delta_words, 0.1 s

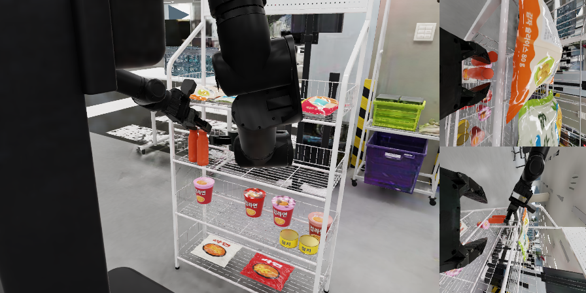R 25 323 1002, -31 20 93, 95 0 31, 94. L -72 390 1276, 38 61 70, 88 -1 -47, 56. Camera 278, 0 34 94, 100 0 0

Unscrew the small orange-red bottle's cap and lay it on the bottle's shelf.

R right 0 tipaway 0 L right 4 down 4 away 5 tipaway 0 close 1
